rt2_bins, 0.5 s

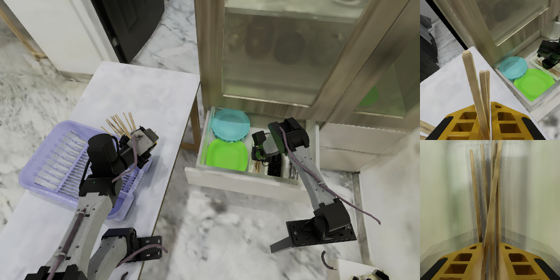R 436 -242 -348, 32 -7 -94, -29 -96 -2, 15. L 305 210 179, 74 -56 -39, -68 -63 -38, 3. Camera -87 43 860, 47 -2 -88, -9 -100 -2

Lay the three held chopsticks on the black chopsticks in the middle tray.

0 124 130 192 148 123 132 217 128 105 191 112 144 130 255
